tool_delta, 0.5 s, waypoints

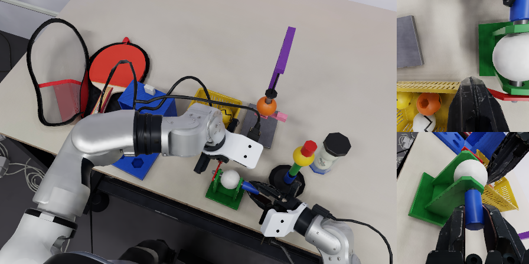R 111 613 203, -73 28 62, 29 -70 65, 16. L 58 608 268, 31 95 7, -43 20 -88, 0. Camera 687, 0 88 48, 100 0 0

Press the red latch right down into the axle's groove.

R500500500500500500484 L497502504498498499500
